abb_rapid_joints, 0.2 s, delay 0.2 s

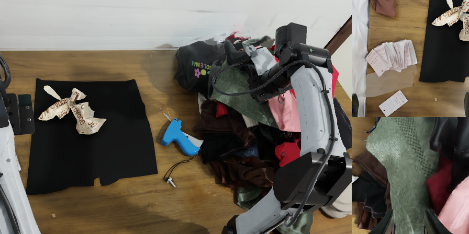R joints -17 92 102 -76 7 -30, 337 -355 262, 35 -23 -91, 14 -95 29, 28. L joints 14 77 99 -83 7 11, 278 279 313, 49 0 -87, 1 -100 1, 98. Camera -102 201 872, 49 -38 -78, -28 -92 27
T_ROB_R: MoveAbsJ [-17.2,92.2,101.7,-75.7,6.6,-29.6], vmax, fine, tool0;
T_ROB_R: g_MoveTo 28.4;
T_ROB_L: MoveAbsJ [13.6,77.2,99.2,-83.5,6.6,11.1], vmax, fine, tool0;
T_ROB_L: g_MoveTo 98.2;

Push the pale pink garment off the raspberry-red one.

T_ROB_R: MoveAbsJ [-17.3,92.0,101.6,-75.9,4.7,-30.1], vmax, fine, tool0;
T_ROB_R: g_MoveTo 29.6;
